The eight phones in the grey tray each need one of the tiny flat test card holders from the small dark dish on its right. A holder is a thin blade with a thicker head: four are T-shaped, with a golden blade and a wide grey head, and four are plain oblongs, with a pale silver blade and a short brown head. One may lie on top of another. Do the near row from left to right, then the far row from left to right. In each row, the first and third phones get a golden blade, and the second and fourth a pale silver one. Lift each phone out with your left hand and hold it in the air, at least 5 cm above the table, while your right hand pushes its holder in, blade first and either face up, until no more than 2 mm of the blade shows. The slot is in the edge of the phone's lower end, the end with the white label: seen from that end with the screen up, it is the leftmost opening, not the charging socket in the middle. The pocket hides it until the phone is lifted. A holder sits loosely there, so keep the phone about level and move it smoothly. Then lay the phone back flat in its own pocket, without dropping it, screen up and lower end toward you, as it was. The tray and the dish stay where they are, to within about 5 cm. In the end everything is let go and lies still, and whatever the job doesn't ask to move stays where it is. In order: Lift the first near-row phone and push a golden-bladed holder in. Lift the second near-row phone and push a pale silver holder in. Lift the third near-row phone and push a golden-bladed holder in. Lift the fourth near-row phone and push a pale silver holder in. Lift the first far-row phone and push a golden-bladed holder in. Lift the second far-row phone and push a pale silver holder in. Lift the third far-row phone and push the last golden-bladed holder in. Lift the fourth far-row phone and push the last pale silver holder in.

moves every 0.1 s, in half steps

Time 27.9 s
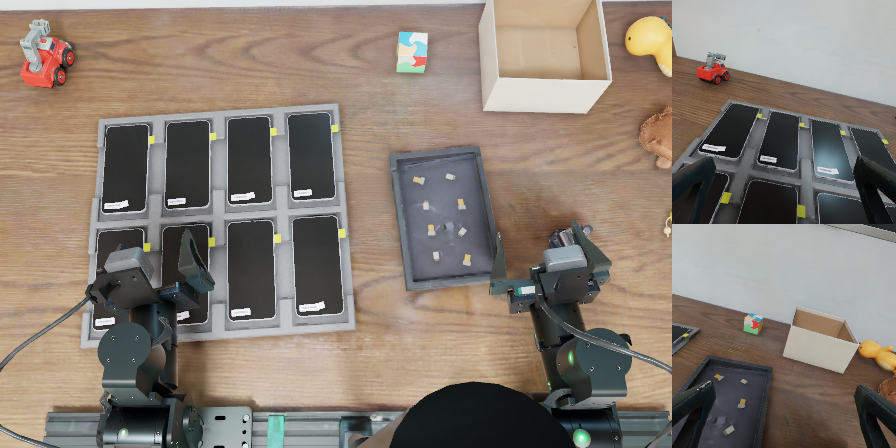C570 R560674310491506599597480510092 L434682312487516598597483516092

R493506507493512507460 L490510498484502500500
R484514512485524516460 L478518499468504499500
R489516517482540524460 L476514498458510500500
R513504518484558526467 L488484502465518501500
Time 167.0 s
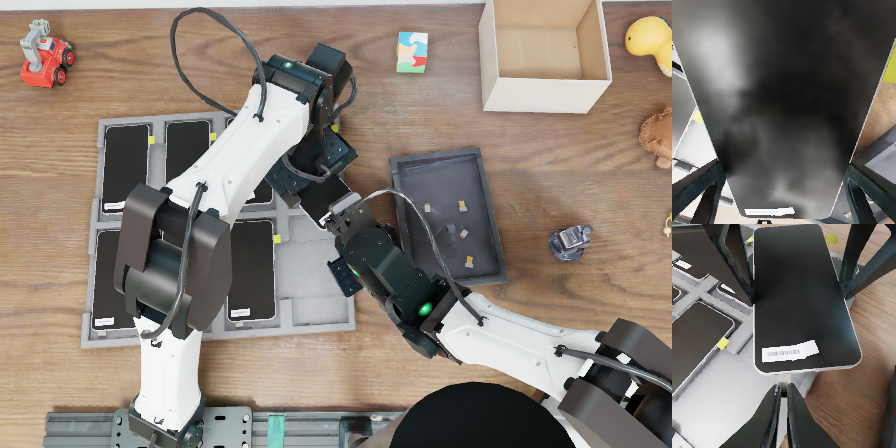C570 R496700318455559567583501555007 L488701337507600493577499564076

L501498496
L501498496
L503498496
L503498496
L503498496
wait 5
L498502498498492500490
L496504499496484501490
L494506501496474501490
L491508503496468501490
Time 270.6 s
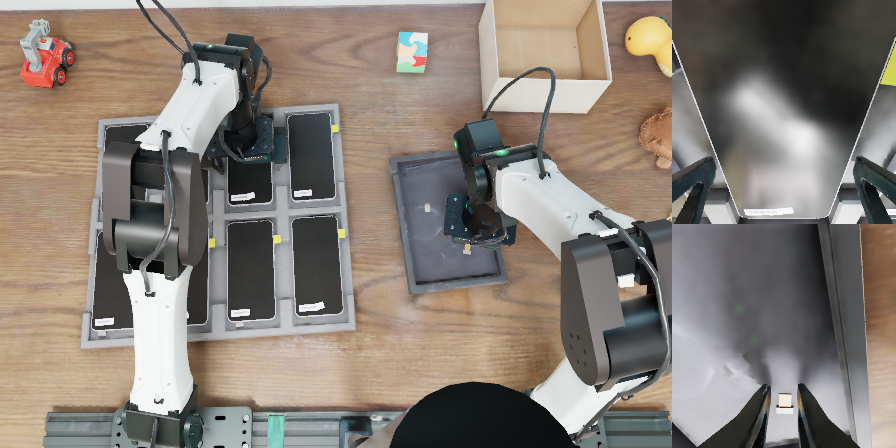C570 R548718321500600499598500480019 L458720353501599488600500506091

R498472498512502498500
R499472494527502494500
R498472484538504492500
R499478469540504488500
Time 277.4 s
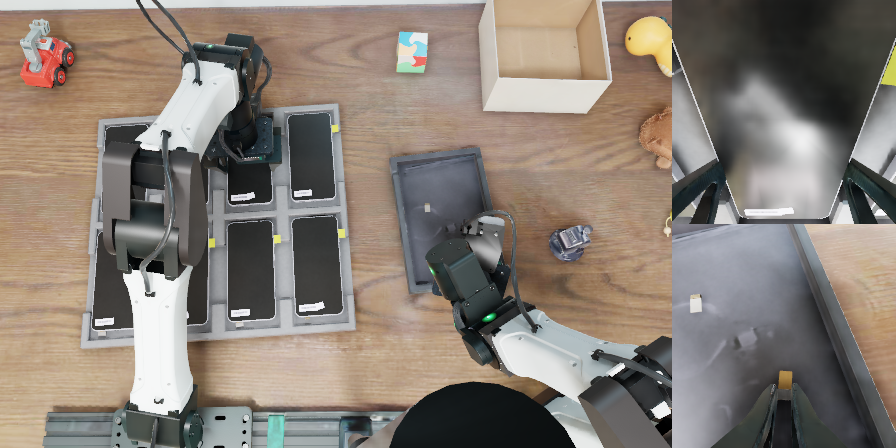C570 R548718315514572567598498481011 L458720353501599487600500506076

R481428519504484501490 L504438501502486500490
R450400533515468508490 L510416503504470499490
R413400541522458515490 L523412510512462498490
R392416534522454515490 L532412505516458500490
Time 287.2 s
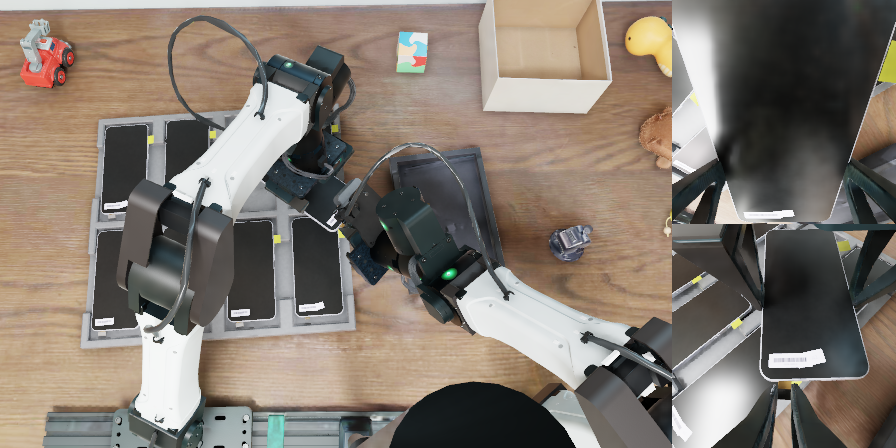C570 R498699319441565547565504576011 L488703335508599489562504578076

R486502514500486498490 L493500505
R485502516500492498490 L493500505
R485502516500494500490 L495500503
R488502514 L497500504
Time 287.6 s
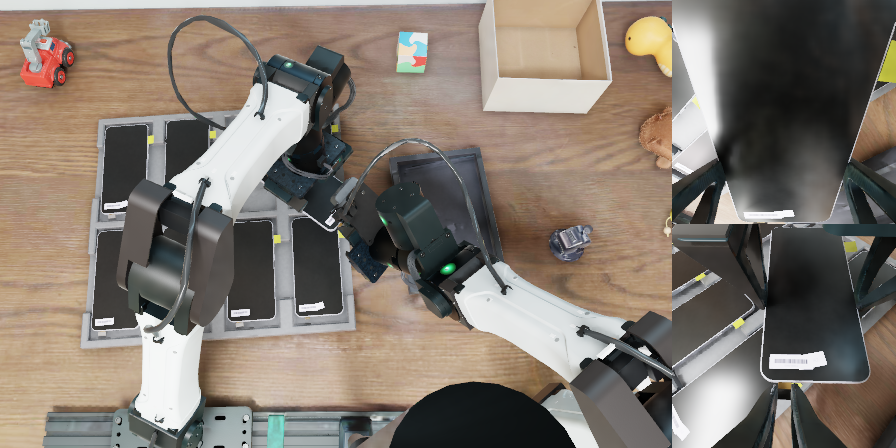C570 R498699320440566546563504578011 L487703336506599490562504578076

R490502515
R490500515
R490500513
R490500513
R492500511
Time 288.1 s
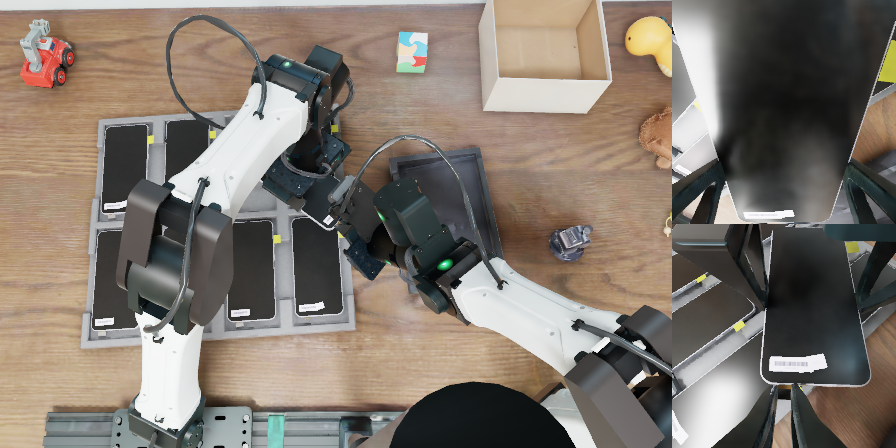C570 R497699321439566545562504579011 L486703336506599490561504579076

R497500508 L504498499
R499500504 L504498499
L505498497
L504498499
L504498499
L504498499
L504498499
R502500500500500500516 L504498499
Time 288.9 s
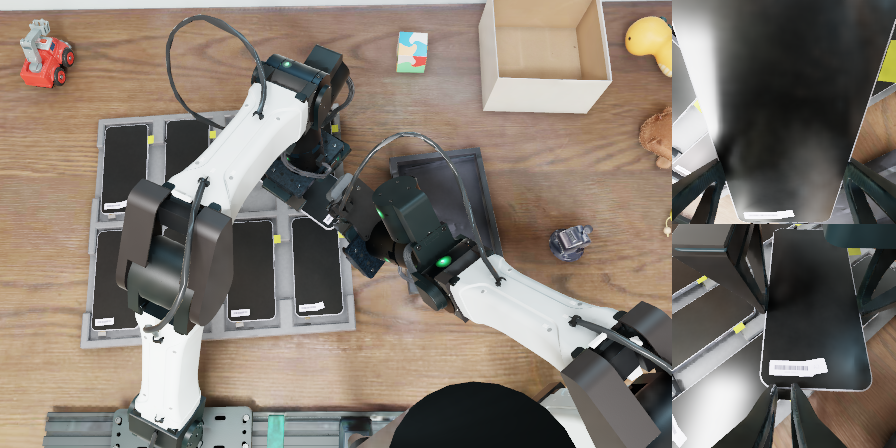C570 R496699321438565544561504579013 L486703336506599490561504579076

R502500498500500500516 L504498499
R507500495502500500512 L504500499
R526520488499504494500 L494500497
R546534477496508489500 L481500503503500509490
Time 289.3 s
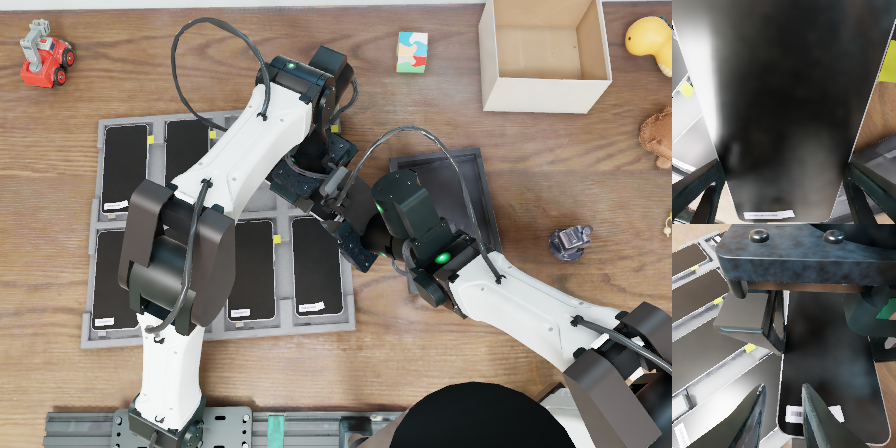C570 R492694322432559543557506582026 L490703335511599489561502579076

R555536472496510487500 L479500507503500509490
R557542470494510485500 L479500507503500509490
R554558476491512482500 L481500507503500509490
R552570480489512480500 L485500504503500507490
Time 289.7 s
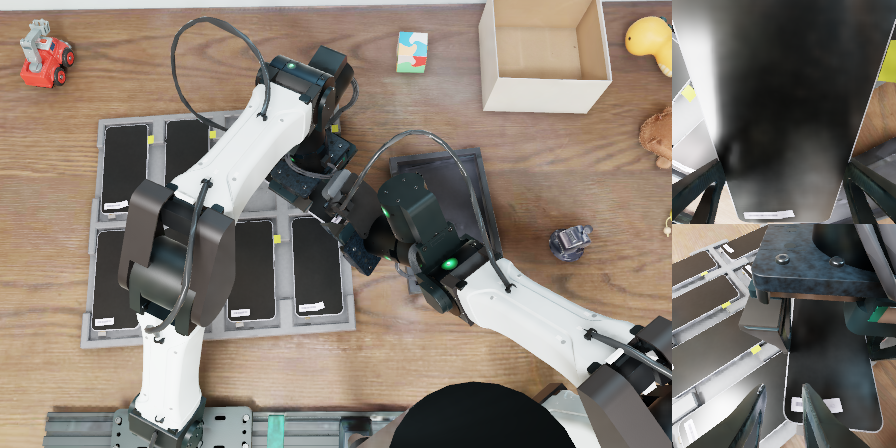C570 R493692320430557543556505583026 L489703336509599490561502579076

R552578480487512478500 L490500502
R552582480486512476500 L492500501
R552586480484514475500 L494500499
R552588480484514475500
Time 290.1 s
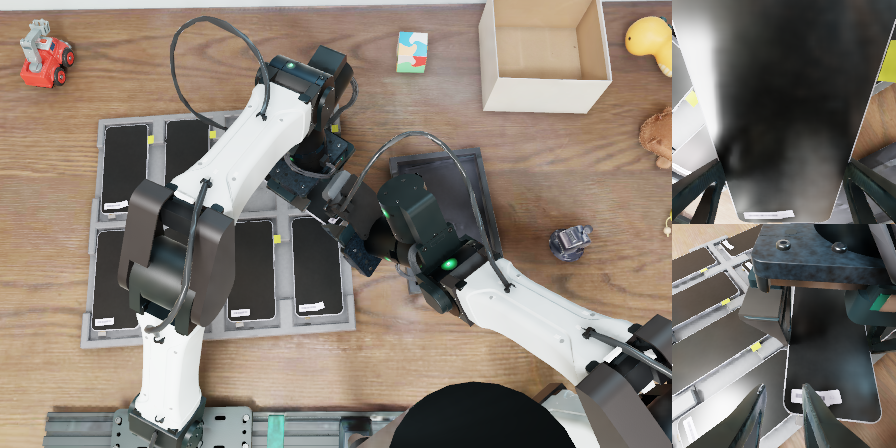C570 R493693320431558543555505583026 L488703336507599491561503579076

R551584482484514475500
R553580482486514476500
R553576482487514476500
R551574482487514478500
R551576482487514478500
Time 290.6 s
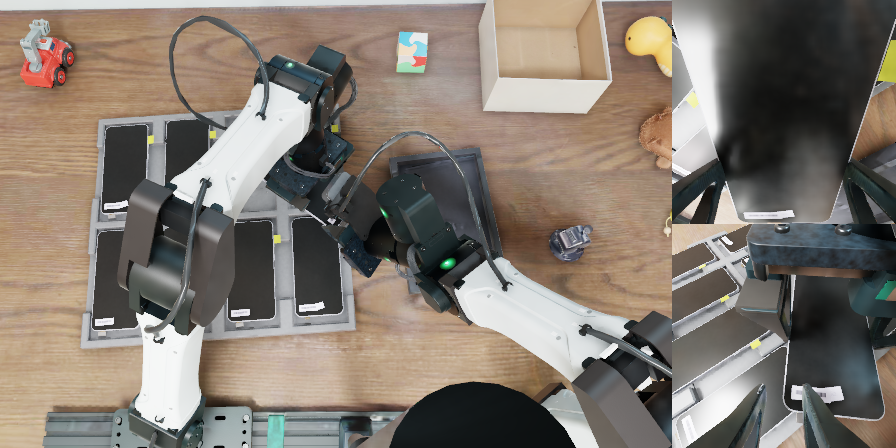C570 R493695320431559542555505583026 L488703336507599491561503579076

R553576482487514478500
R547564485489512478500
R535542495494512485500
R531534499496510487500
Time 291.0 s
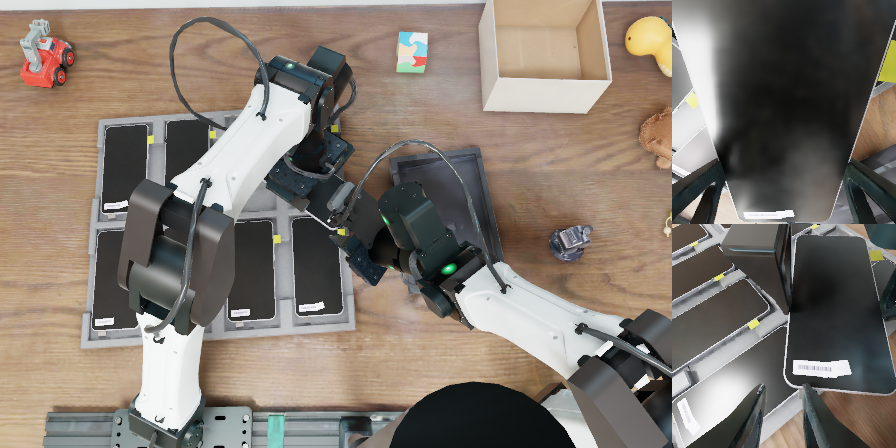C570 R496699318434564541557506582026 L488703336507599491561503579076

R527530498496510489500
R524526500496508489500 L500496498
R510508503499506496500 L502496498
R488478512505500507500 L502494498
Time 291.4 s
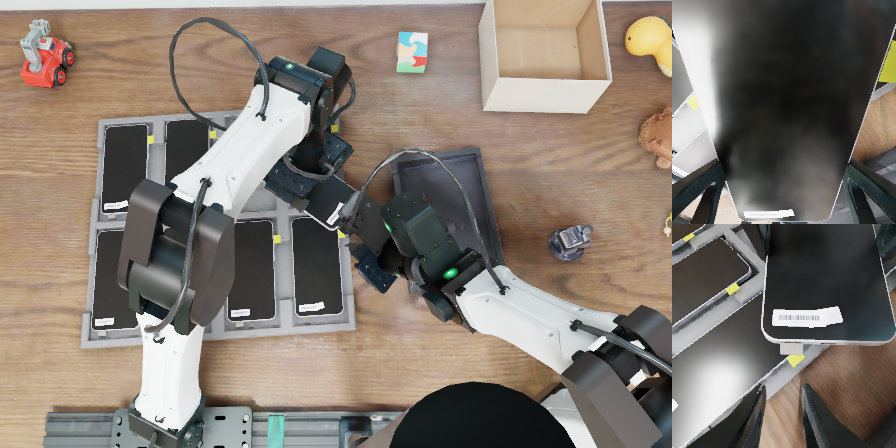C570 R502706316443571542562503579026 L488703336507599491561503579076

R483474507505496509500 L502496498
R481476505505496509500 L504496501
R485478506503496509500 L504496501
R485480504503496507500 L504496501
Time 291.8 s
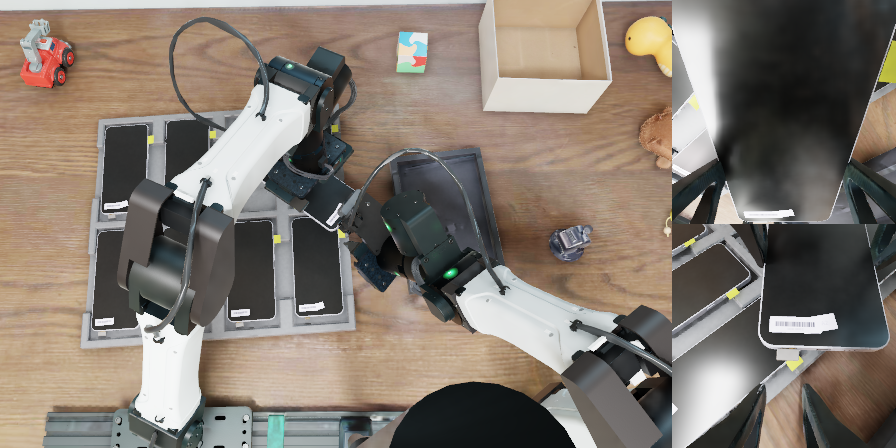C570 R501706317443570542562503579026 L487703336506599490561504579076

R485482504503496507500 L504496501
R487482504503498507500 L502496502
R491486503 L502496502
R494490501 L502496502
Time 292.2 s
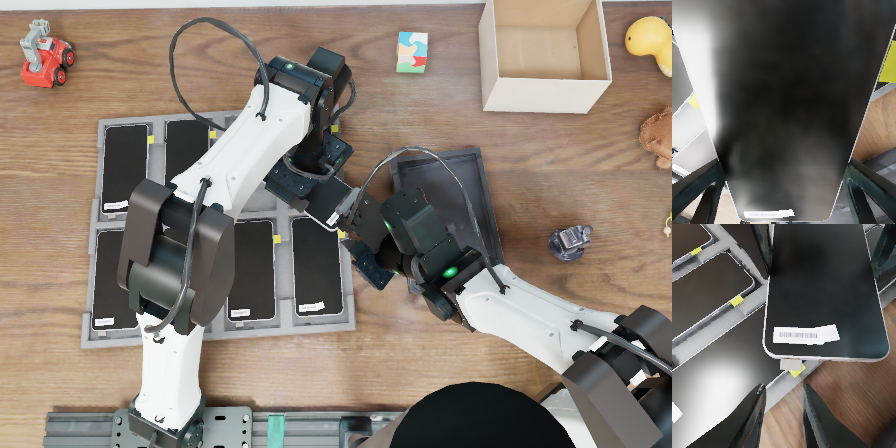C570 R500705317441569542561504579026 L488703336507599490561504579076

R496492501 L502496502
R498492502 L502496502
R498496500 L502496502
L502496502
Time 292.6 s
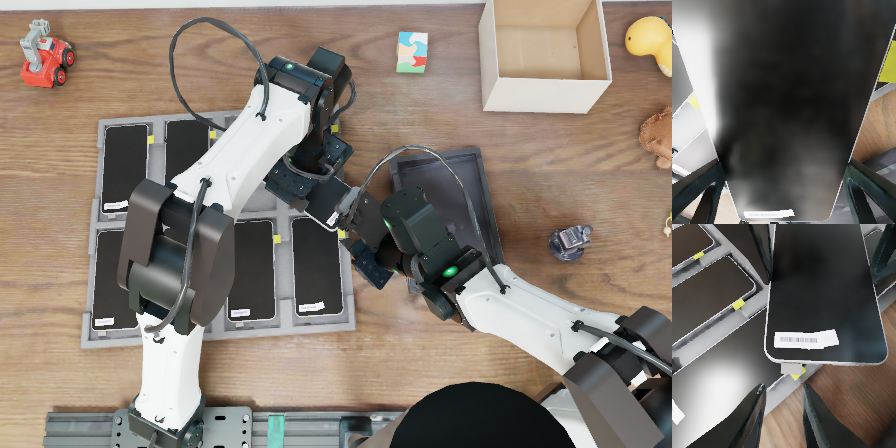C570 R500704318440568542561504579026 L488703336507599490561504579076

L502496502
L502496502
R519494495496504497494 L484498512502514500490
R536490487495506495494 L466502523502530500490
R549490485485518492500 L450504535504542499490
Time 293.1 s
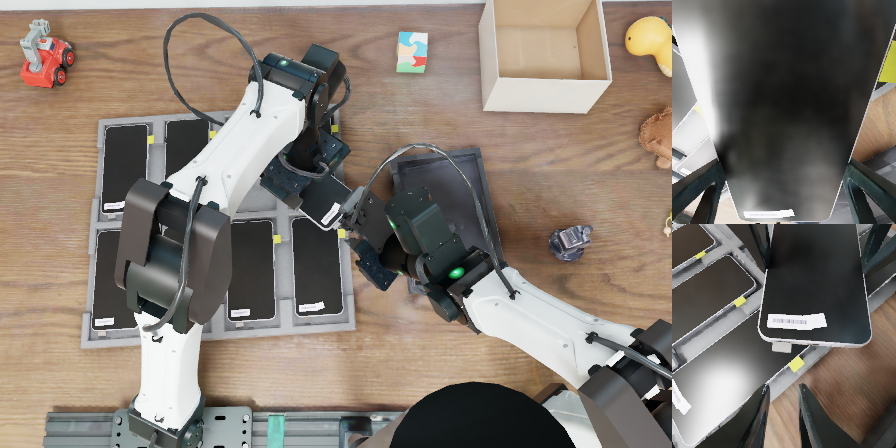C570 R501702316441569542562505579021 L486703336507599490565503576076

R555496486476528486500 L441512542504550499490
R557504499470536483500 L440520537502556502490
R558498517472542484500 L440526537501560504490
R558502531474544482500 L438536537499562506490
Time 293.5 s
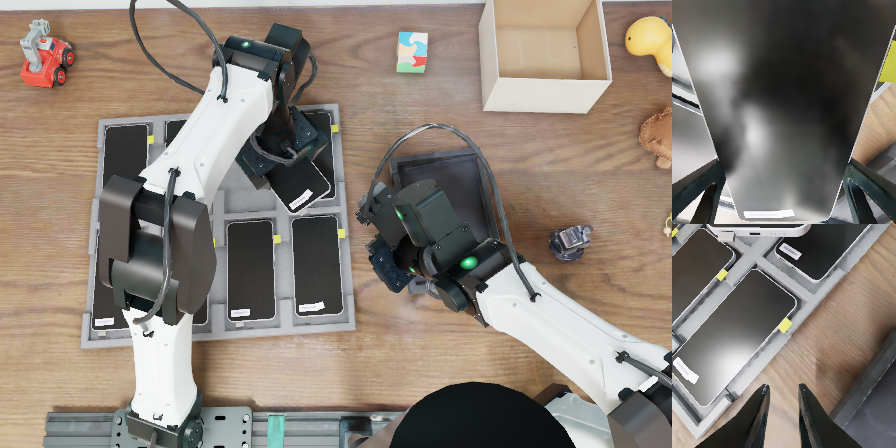C570 R509701313452580536572512568021 L477700343508599493581497559076

R555510535473544480500 L434544536497562508490
R553522538471544479500 L432548536497560508490
R555534537467544477500 L434548536499560508490
R557536535467542477500 L436554535499562508490
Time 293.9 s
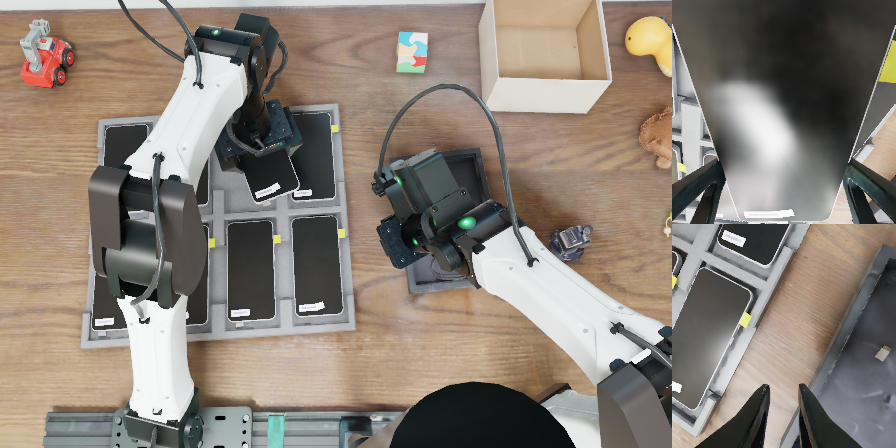C570 R517701319468590530587515547021 L466702349506600493595497532076

R555532537467542477500 L440560533499562508490
R555532535467542475500 L453574527497548508490
R553534534467542475500 L464582523497536506490
R554540530467542475500 L478580513495522505490
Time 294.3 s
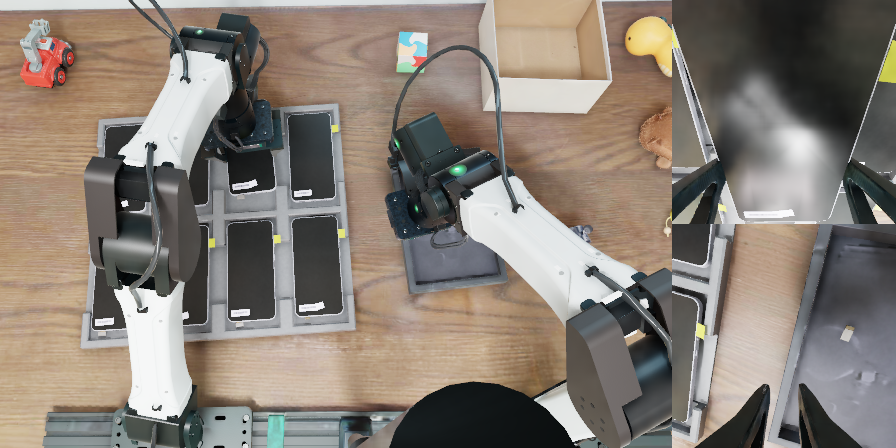C570 R523703325483597518596512526021 L460707354504600495599496511076

R553544526469540477500 L484576500491512507490
R542540516477530480500 L486570488489506506490
R537540510478526483500 L486566484487504508490
R532540503478522483500 L486558484487502508490
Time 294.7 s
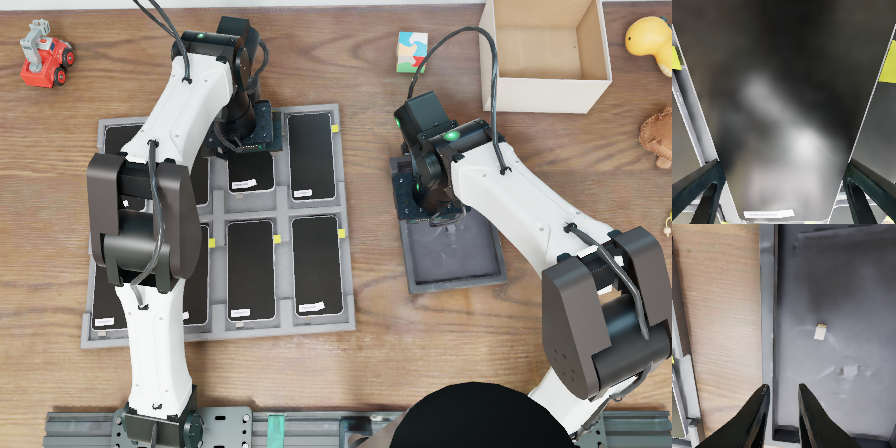C570 R527706329491599508599508510021 L460710355504600496600496507076

R532542503480520483500 L488554484489502508490
R532540501482518483500 L488554484489502506490
R529534498484514485500 L488554484489502506490
R529534498488510486500 L490544486489500506490
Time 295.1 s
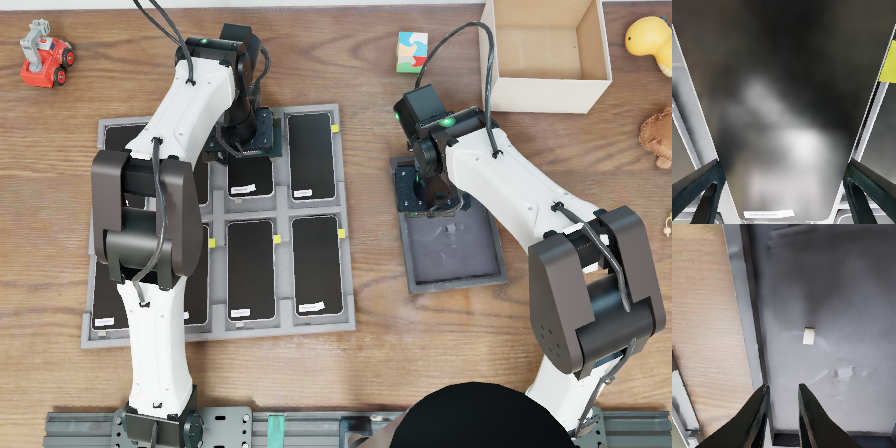C570 R529708330494600503600506502021 L459714354502600493600498506076

R527536498492506489500 L493526493493500505490
R529540496492504489500 L496510499
R527538494492502489500
R526536492490500488500
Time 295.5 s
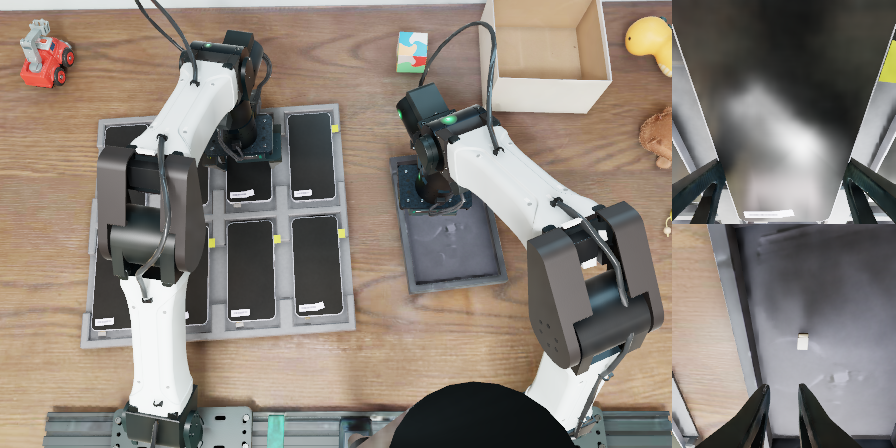C570 R530709331495600503600505500021 L459717353500600491600500506076

R524534487490500488500
R522534487489500490500
R522532487491500491500
R522532487491500491500
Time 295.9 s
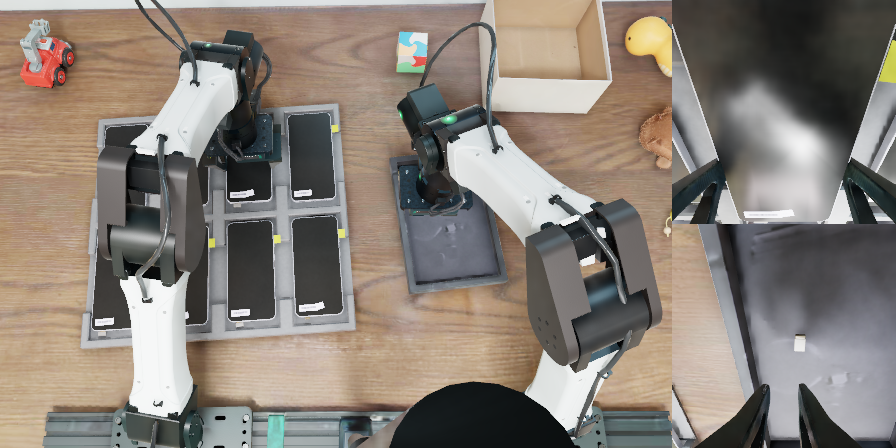C570 R530710331496600502600504499021 L459717353500600491600500506076

R518528489491500491500
R514520488493498493500
R510514489495498495500
R505506491
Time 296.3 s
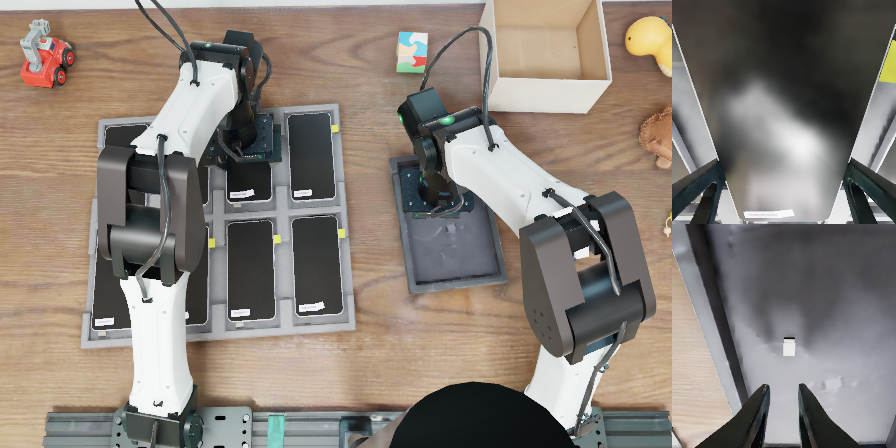C570 R532713330499600500600501499021 L459717353500600491600500506076

R503504492
R501502494
R501502496
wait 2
L500504500
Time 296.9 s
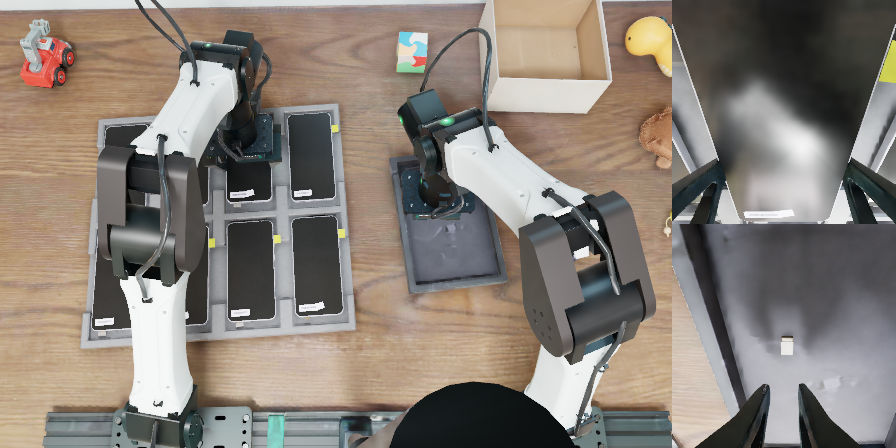C570 R532713330500600500600500500021 L459717353500600491600500506076

L500508500
L500512498
L499516494
L501516494
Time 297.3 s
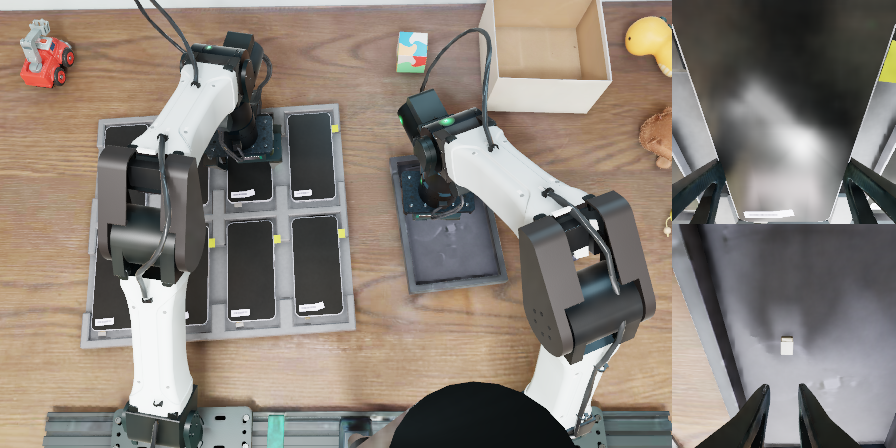C570 R532713330500600499600500500021 L459718354501600492600500506076

L501516494
L501512496
L501510496
L499508496
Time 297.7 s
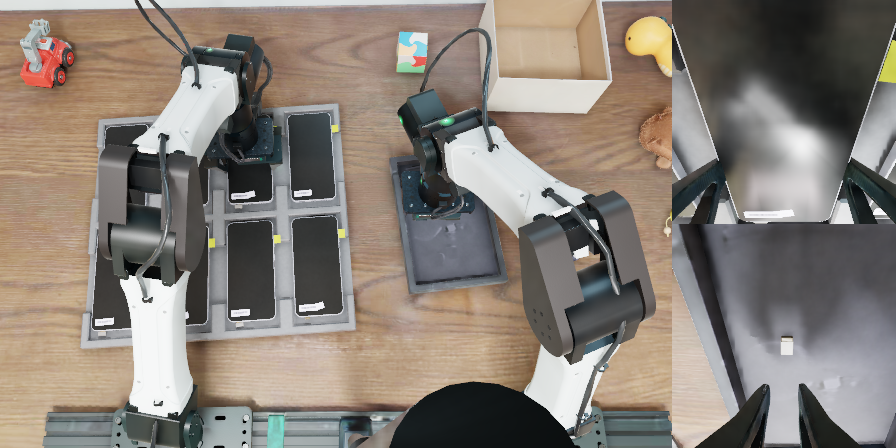C570 R532713330500600499600500500021 L459719353500600492600500506076

L501506496
L501506496
L501506496
L501504496
L501504496
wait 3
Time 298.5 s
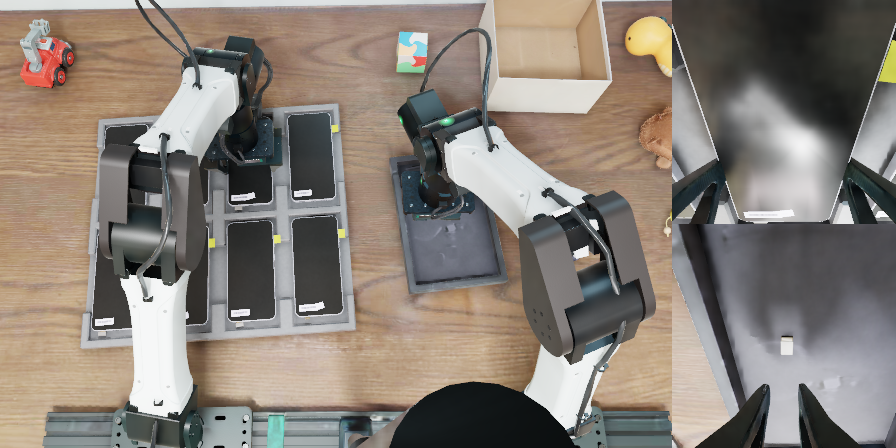C570 R532713330500600499600500500021 L458720353500600491600500506076

R499506506 L500500500500500498517
R500512514500498500500 L500500500500500498517
R501516518 L500482500500500498512
R500514526504496501500 L500462498
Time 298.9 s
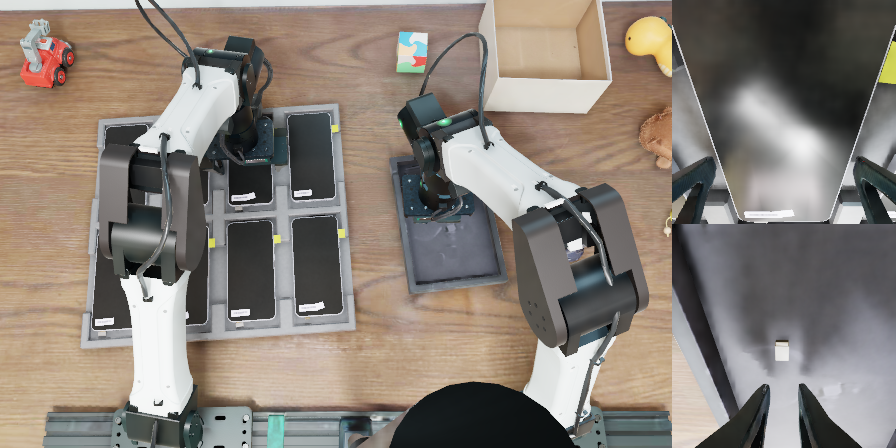C570 R533717329501600496600499500021 L458720353500600490600500506091

R495506530506496503500 L518438503
R493500533508496503500 L536416514502500498500
R493494531510498503500 L540414528509500497500
R494490529510498503500 L567444528511500496500
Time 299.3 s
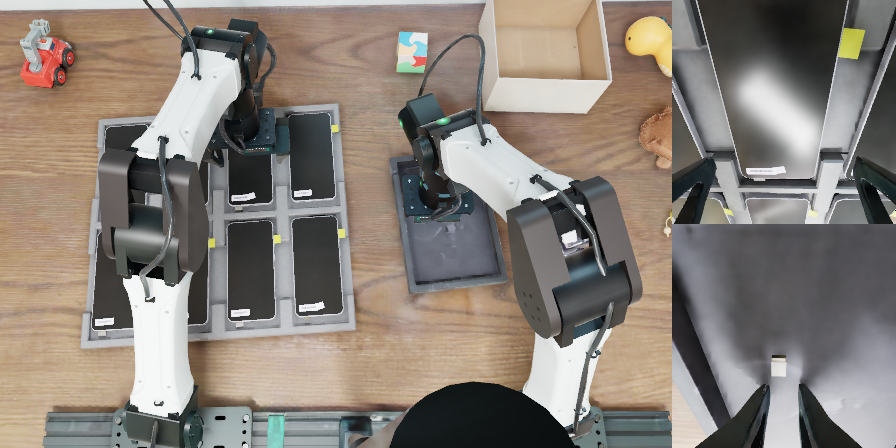C570 R534719330501600495600499501021 L461710353500599489600501507091

R494490525510498503500 L582478517
R492490525510500503500 L596494510500500498500
R492490525510500503500 L576498507
R492490523508500503500 L568500508
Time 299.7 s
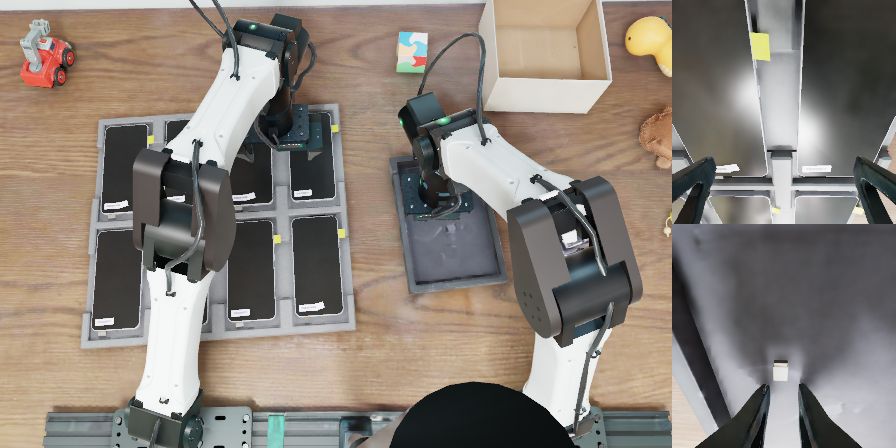C570 R533718331500600497600500502021 L473710354499599489600502505091

R495490519506500503500 L559500509
R496494512 L557500509501496496500
R497498504 L556502504
L550500506
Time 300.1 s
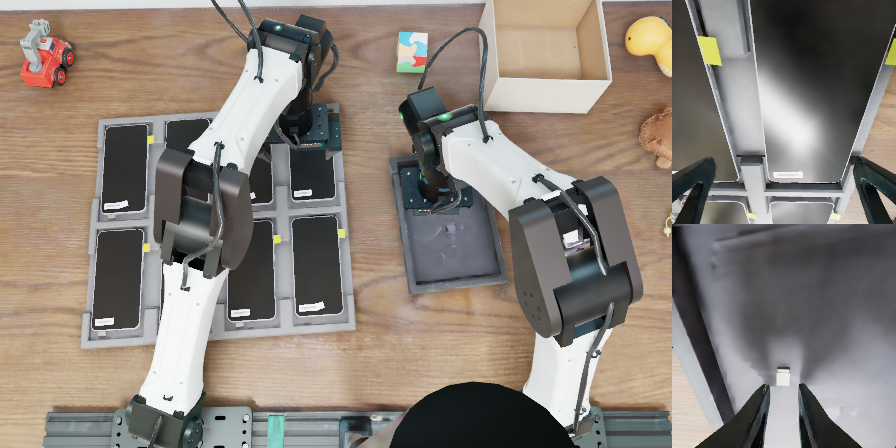C570 R533717333500600499600500501021 L480711355499599489600502506091

L536496505
L526500504
L520502503
L518508503
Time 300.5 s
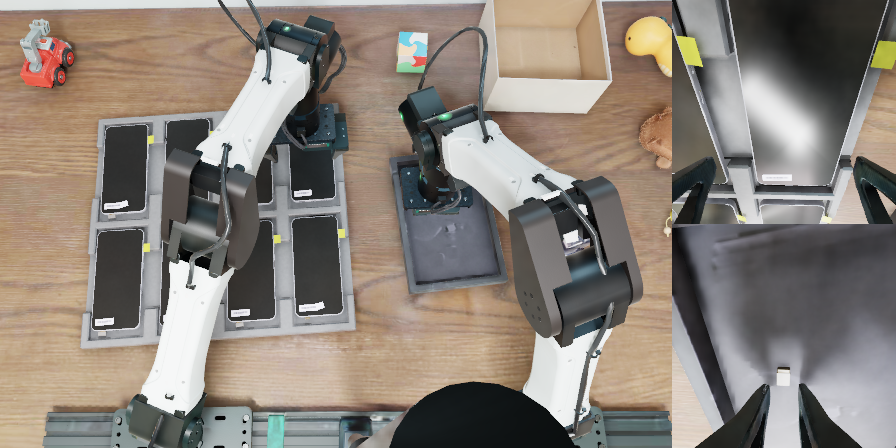C570 R533717333500600499600500502021 L482712355499599489600502507091

L518514501
L516520498
L515524494
L513520492494502499500
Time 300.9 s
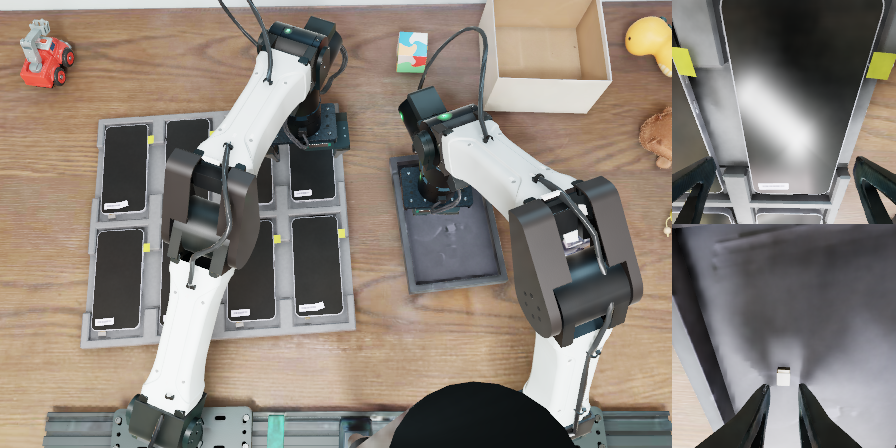C570 R533717333500600499600500502021 L483714356500600490600501507091

L513514492494502497500
L513508492
L515502496
L513502494
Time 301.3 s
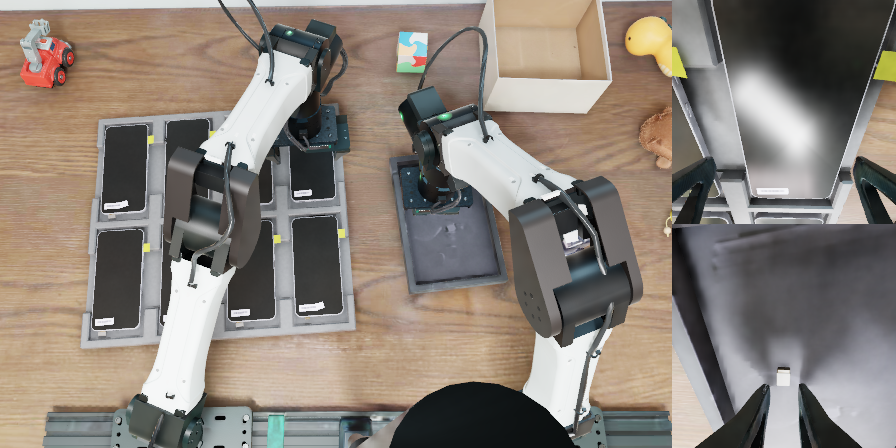C570 R533717333500600499600500502021 L483715356500599489600501507091

L513502494
L511502496
L509502497
L504502499
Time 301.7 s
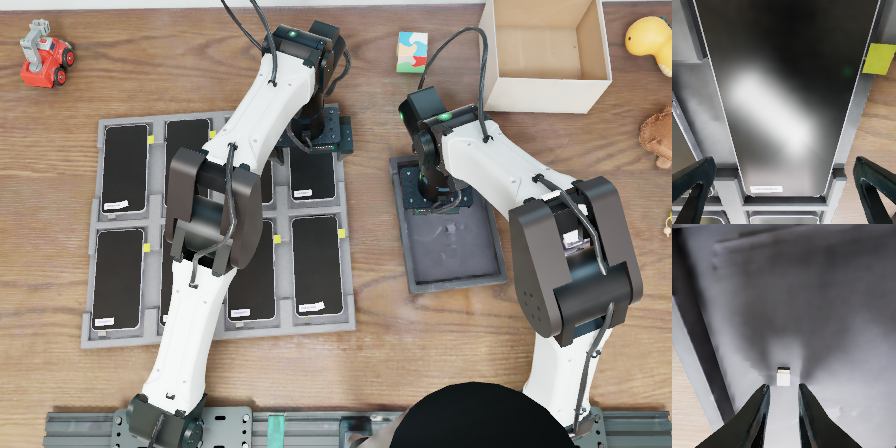C570 R533717333500600499600500502021 L485715355501599488600500506091

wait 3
L500506500
L498512498
L498512498
R500504502 L497514493
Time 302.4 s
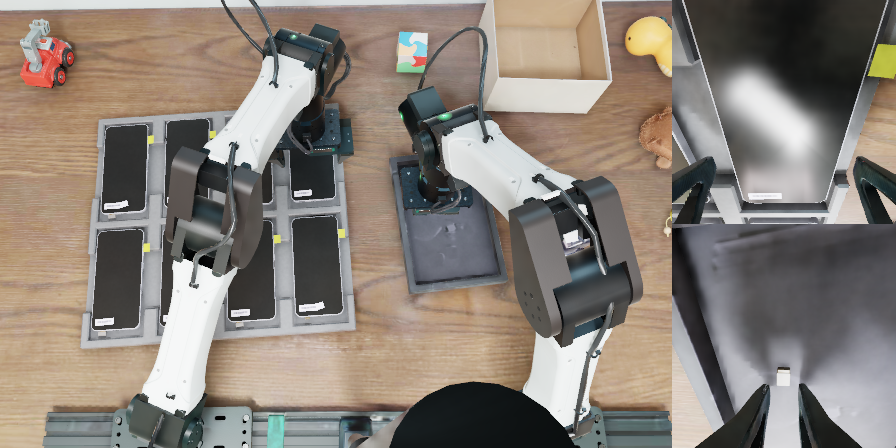C570 R533717333500600499600500502021 L485717355501599488600500506091

R500508502 L498512498
R500508502 L499512496
R500508500 L500512498
R500508500 L500516498
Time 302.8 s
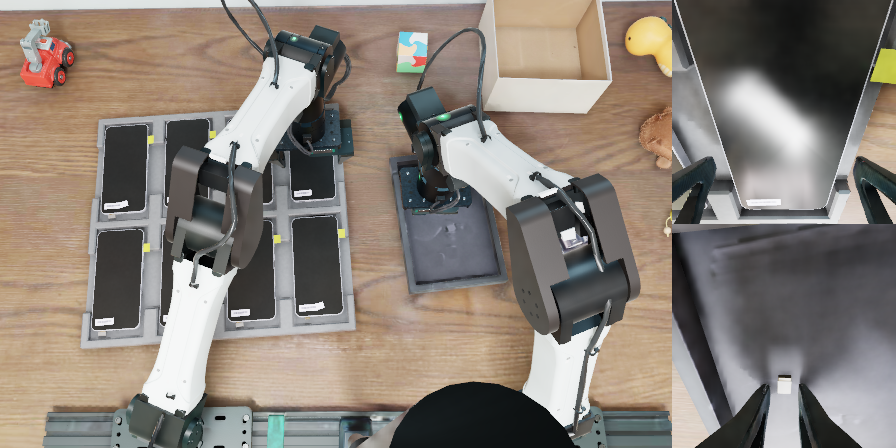C570 R533719334500600499600500502021 L485718355501599489600499506091

R500506500 L500516498
R500504498 L498512498
R500504498 L499508496
R500504498 L499504496
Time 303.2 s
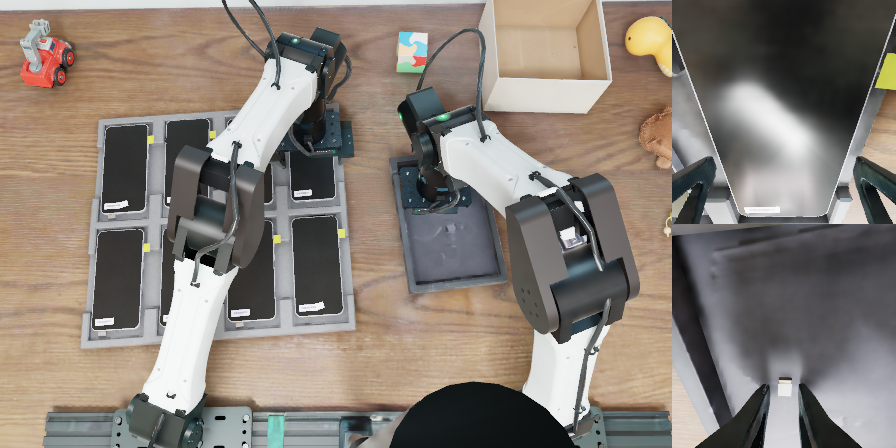C570 R533719334500600499600500502021 L485719355501599488600500506091

L498504498
L498504498
L498504498
L498504498
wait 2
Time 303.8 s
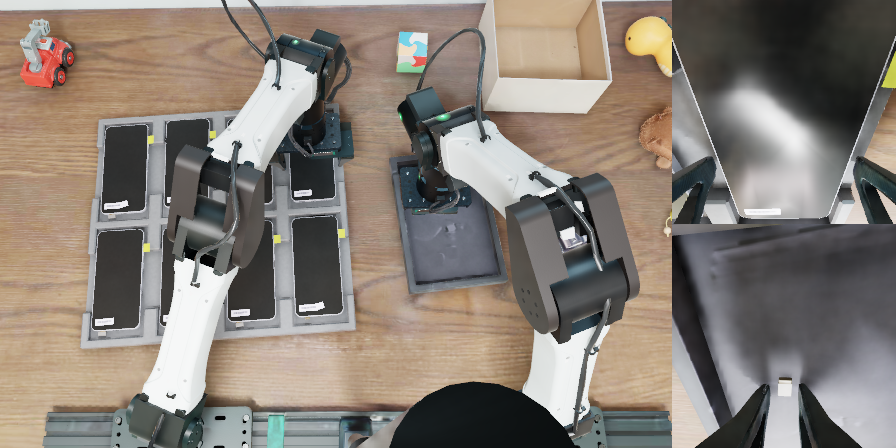C570 R533719334500600499600500502021 L485720355501599488600500506091

hold
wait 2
R500502498500500500480
R500502498500500500480
R501504494498500500493
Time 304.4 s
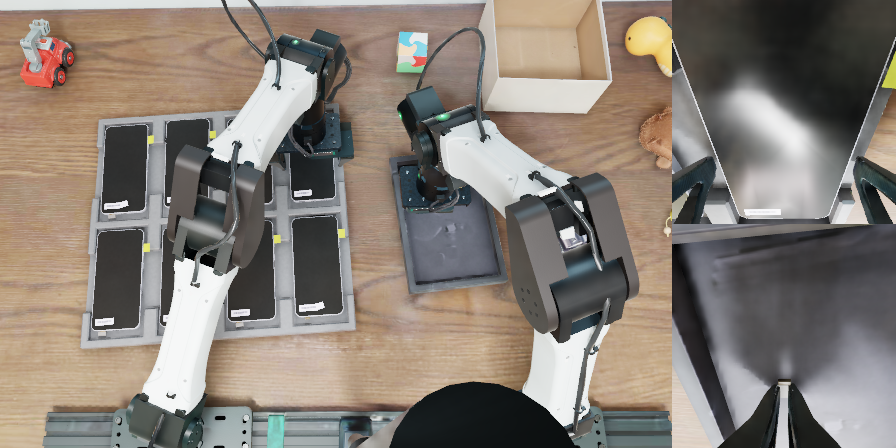C570 R533719335500600500600500502008 L485720355501599488600500506091

R501502492498500500493
R501502494498500500493
R501502494
R501502494
R503494494498496500493
R503486494498490500493
R501484496498474500493
R500482498500458500493
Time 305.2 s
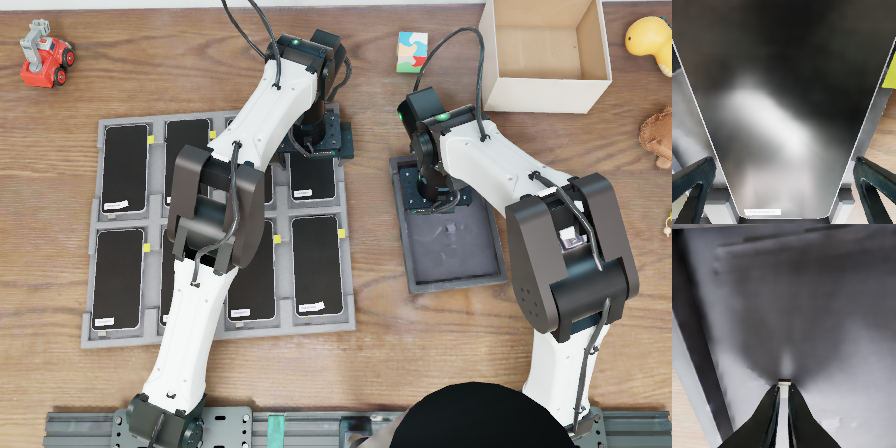C570 R533719334500600499600500508008 L485720355501599488600500506091

R498480502502448500493
R497478506504442503493
R499476508504440503493
R498474510504440503493
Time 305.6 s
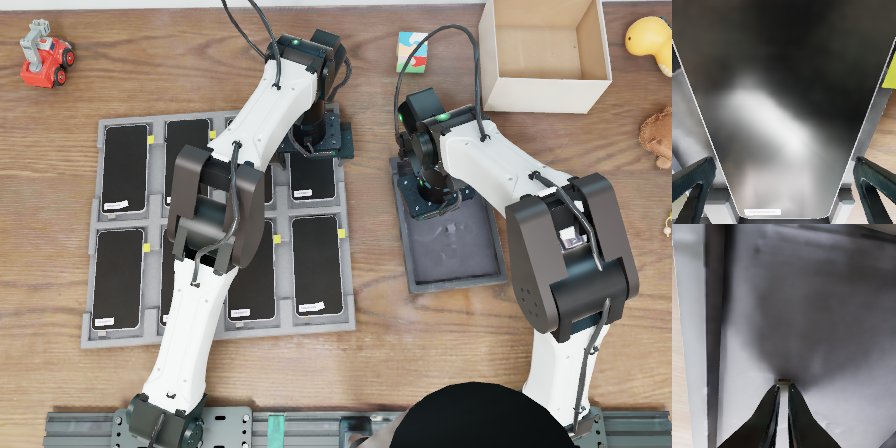C570 R533719333501600497594500534008 L485720355501599488600500506091

R497472510504438503493
R496472514506438503493
R497470520508438503493
R497470520508438503493
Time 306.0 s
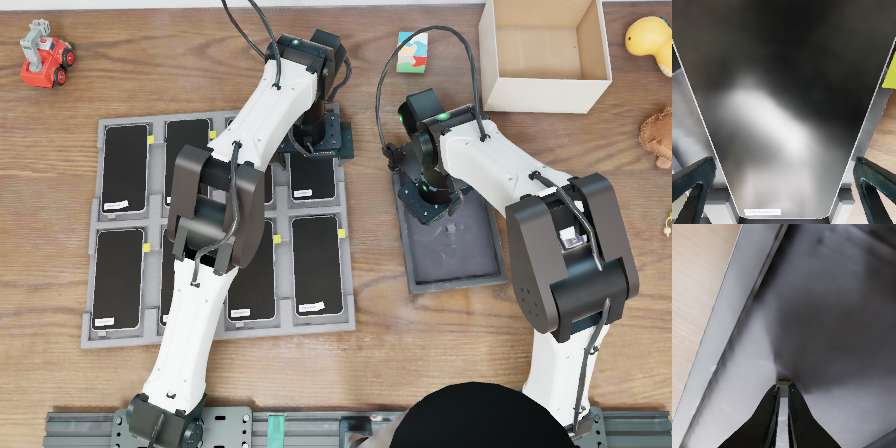C570 R534719332501600496580502560008 L485720355501599488600500506091

R499468520508438503493
R501470520508440503493
R501470522508440503493
R503470523508440503493
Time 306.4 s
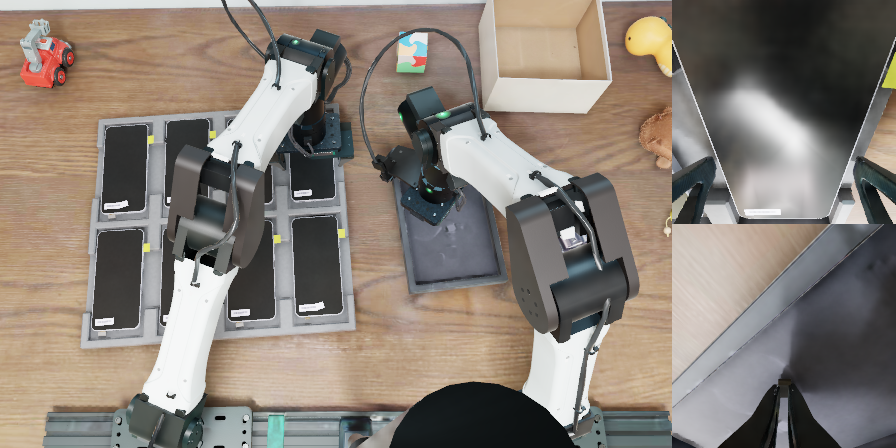C570 R534718332501600496559503581008 L485720355501599488600500506091

R505470523508440503493
R507472521506440503493
R505472521506438503493
R505474523508438503493
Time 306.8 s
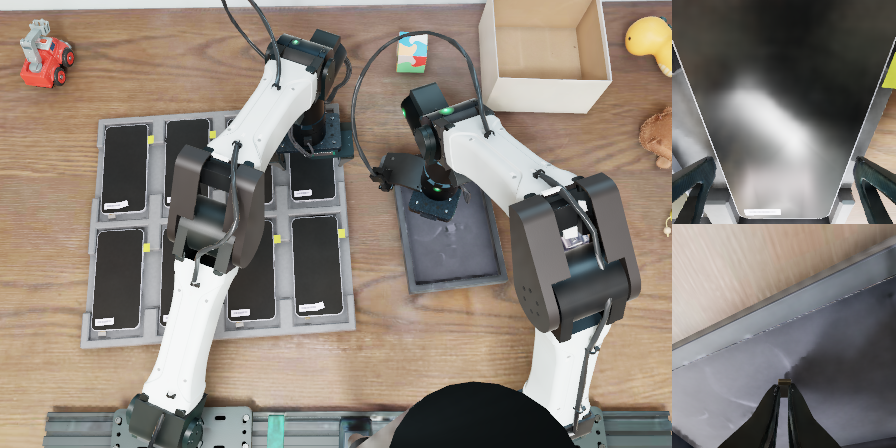C570 R535717333501600496536503593008 L485720355501599488600500506091

R505478521506438503493
R505480521506440503493
R505482521506440503493
R505484519506440503493
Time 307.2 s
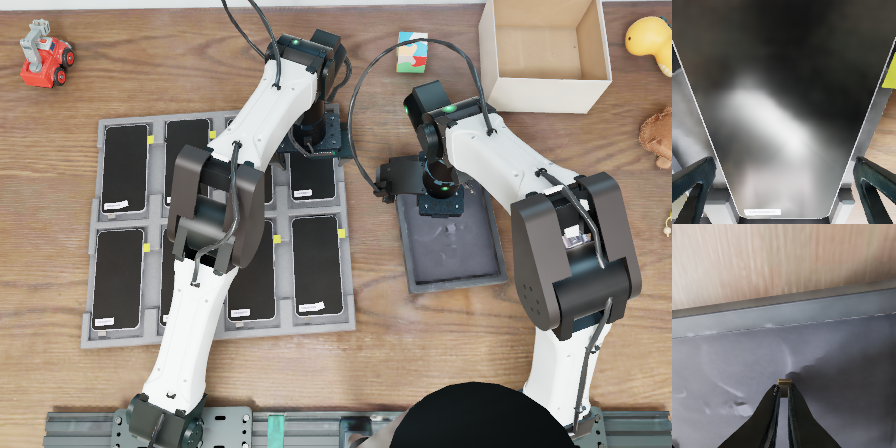C570 R536717334501600496503504600008 L485720355501599488600500506091

R503486519506440503493
R504486517506440503493
R502486516506440503493
R502488516506440503493
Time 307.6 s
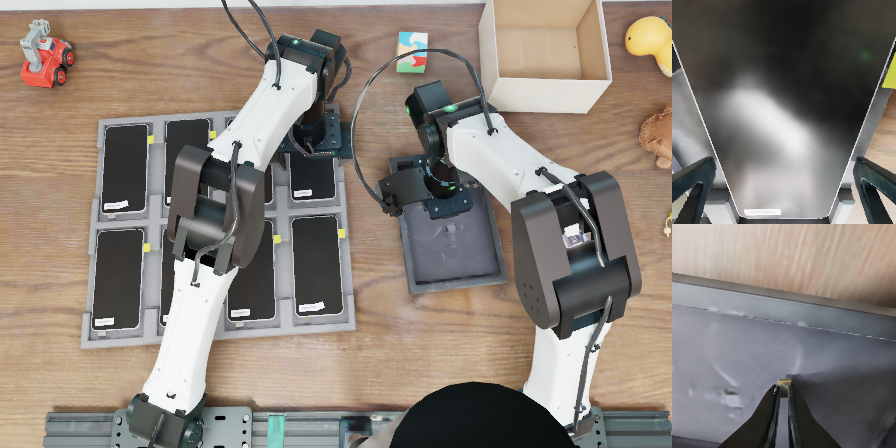C570 R537717334501600496474504597008 L485720355501599488600500506091

R502490516506438503493
R502490516506438503493
R502490514506440503493
R502492512506440503493
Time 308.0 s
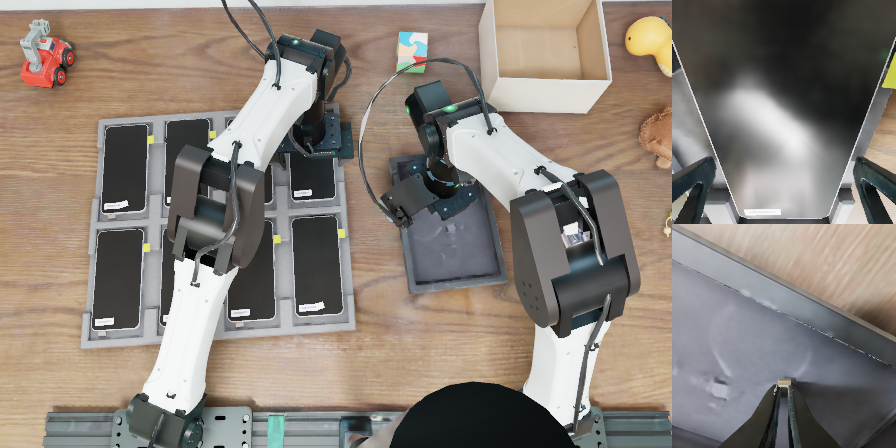C570 R537718335501600496447503585008 L485720355501599488600500506091

R502496512504456503493
R503502509502472500493
R503502509502486500493
R503496509504494501493
